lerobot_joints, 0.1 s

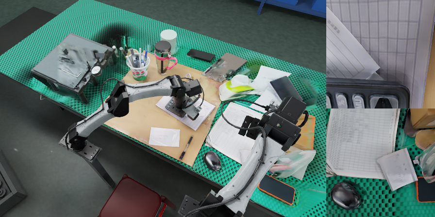R joints -12 76 98 -84 -6 -11, 273 -373 308, 48 -1 -88, -1 -100 0, 98. L joints -44 147 139 -71 -2 56, 390 -42 51, 16 -11 -98, -97 16 -18, 0. Camera -176 -231 958, 49 26 -83, 47 -88 0
{"right_j1.pos": -12.4, "right_j2.pos": 76.2, "right_j3.pos": 98.4, "right_j4.pos": -84.0, "right_j5.pos": -5.7, "right_j6.pos": -10.5, "right_grip.pos": 100, "left_j1.pos": -44.2, "left_j2.pos": 147.0, "left_j3.pos": 139.5, "left_j4.pos": -71.4, "left_j5.pos": -1.6, "left_j6.pos": 55.8, "left_grip.pos": 0}

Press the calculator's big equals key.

{"right_j1.pos": -12.4, "right_j2.pos": 76.2, "right_j3.pos": 98.4, "right_j4.pos": -84.0, "right_j5.pos": -5.7, "right_j6.pos": -10.5, "right_grip.pos": 100, "left_j1.pos": -42.5, "left_j2.pos": 145.6, "left_j3.pos": 150.2, "left_j4.pos": -79.0, "left_j5.pos": -1.6, "left_j6.pos": 55.8, "left_grip.pos": 0}
